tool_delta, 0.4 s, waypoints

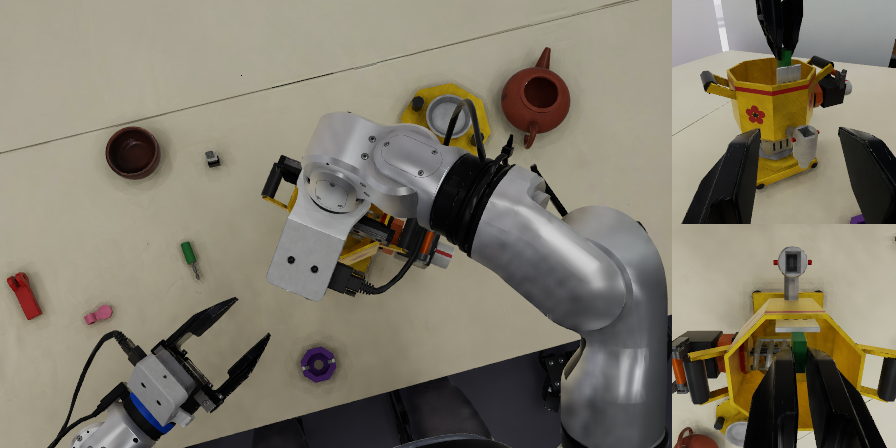R -6 658 139, -7 99 -14, -93 -2 37, 7. L -88 681 51, 72 3 69, 69 1 -72, 44. Camera 833, 0 98 21, 100 0 0

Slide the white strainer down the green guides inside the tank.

R499500511500500500493 L500500500500500500501
